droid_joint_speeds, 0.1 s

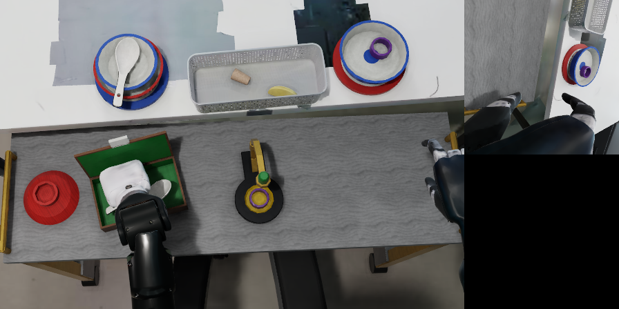R joints -5 -43 8 -37 -61 19 30, 400 -292 143, 56 12 -82, 81 17 57, 54, tips -3 82 170, -4 155 178, -13 98 123, -34 102 116, -48 104 110. L joints -22 -10 9 1 114 10 -58, 409 174 -62, -33 -12 -94, 90 27 -35, 27, tips 3 121 132, 1 176 138, 10 127 91, 27 127 89, 49 130 87. Camera 172 20 1004, 28 -1 -96, -4 -100 0

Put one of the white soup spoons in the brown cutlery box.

[0.00, 0.00, 0.00, 0.00, 0.00, 0.00, 0.00, 0.39, 0.000, 0.000, 0.000, 0.000, 0.000, 0.000, 0.000, 0.000, 0.000, 0.000, 0.000, 0.000, 0.000, 0.000, 0.000, 0.04, 0.00, 0.00, 0.03, -0.02, 0.01, 0.07, 1.00, 0.000, 0.000, 0.000, 0.000, 0.000, 0.000, 0.000, 0.000, 0.000, 0.000, 0.000, 0.000, 0.000, 0.000, 0.000]
